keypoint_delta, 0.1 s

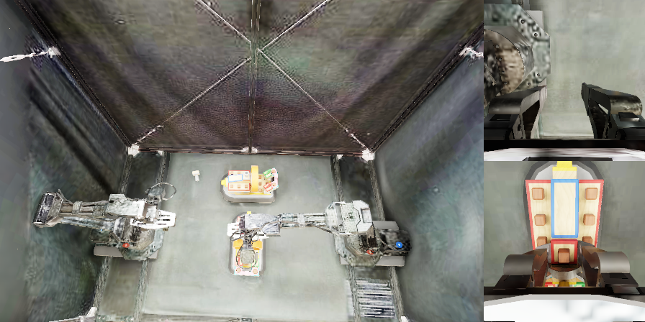R 22 1086 211, 1 100 -1, 100 -1 -5, 30. L -308 1028 226, 0 100 -1, 100 0 -3, 41. Camera 1228, 0 90 44, 100 0 0

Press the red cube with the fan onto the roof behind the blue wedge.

R500510500532501498472501502 L500500500504499500495500500
